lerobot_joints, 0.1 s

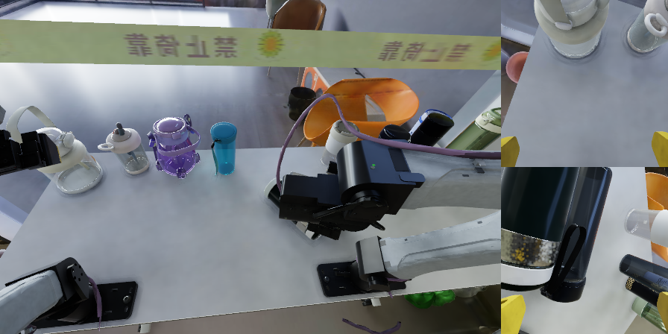R joints 73 63 50 -86 39 13, 135 -226 153, 57 -29 -77, 69 -34 64, 94. L joints 20 52 68 -76 0 0, 185 378 236, 46 17 -87, 35 -94 0, 93. Camera -95 -5 542, 64 -10 -76, -10 -99 5
{"right_j1.pos": 73.2, "right_j2.pos": 62.5, "right_j3.pos": 49.9, "right_j4.pos": -85.9, "right_j5.pos": 39.4, "right_j6.pos": 12.7, "right_grip.pos": 100, "left_j1.pos": 20.2, "left_j2.pos": 52.5, "left_j3.pos": 67.9, "left_j4.pos": -76.1, "left_j5.pos": 0.0, "left_j6.pos": -0.1, "left_grip.pos": 99}

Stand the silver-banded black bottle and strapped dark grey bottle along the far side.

{"right_j1.pos": 84.9, "right_j2.pos": 56.5, "right_j3.pos": 44.3, "right_j4.pos": -84.2, "right_j5.pos": 35.4, "right_j6.pos": 34.4, "right_grip.pos": 100, "left_j1.pos": 20.2, "left_j2.pos": 52.5, "left_j3.pos": 67.9, "left_j4.pos": -76.1, "left_j5.pos": 0.0, "left_j6.pos": -0.1, "left_grip.pos": 99}
